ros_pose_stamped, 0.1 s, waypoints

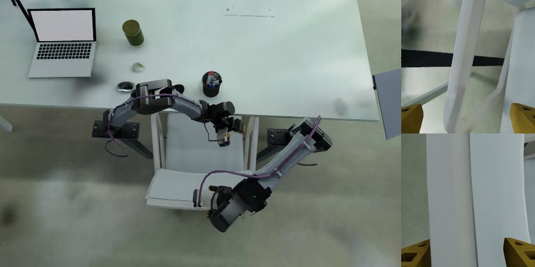R -296 -35 175, -8 49 -87, 99 -3 -11, 51. L 15 -151 -22, -31 -68 -67, -14 72 -68, 70. Camera -273 -3 1028, 26 1 -97, 5 -100 0
right_pose: {position: {x: -0.2965, y: -0.0352, z: 0.1750}, orientation: {x: -0.704, y: -0.663, z: -0.142, w: 0.212}}
right_gripper: {position: 0.0509}
left_pose: {position: {x: 0.0151, y: -0.1506, z: -0.0220}, orientation: {x: 0.005, y: -0.912, z: 0.372, w: 0.169}}
left_gripper: {position: 0.0699}

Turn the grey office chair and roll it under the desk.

right_pose: {position: {x: -0.2475, y: -0.0144, z: 0.1756}, orientation: {x: -0.695, y: -0.663, z: -0.170, w: 0.220}}
right_gripper: {position: 0.0487}
left_pose: {position: {x: 0.0321, y: -0.1073, z: -0.0216}, orientation: {x: 0.059, y: -0.924, z: 0.337, w: 0.169}}
left_gripper: {position: 0.0700}
